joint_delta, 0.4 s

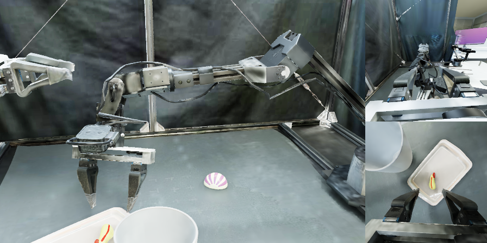R joints -6 48 -42 24 79 -79, -25 119 69, -40 12 -91, 35 94 -3, 61. L joints 1 -57 69 2 -19 -5, 7 173 317, -1 -99 11, -100 1 5, 62. Camera -592 82 454, 92 -16 -37, -17 -99 0

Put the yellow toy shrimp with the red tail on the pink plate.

R495486495497502507501
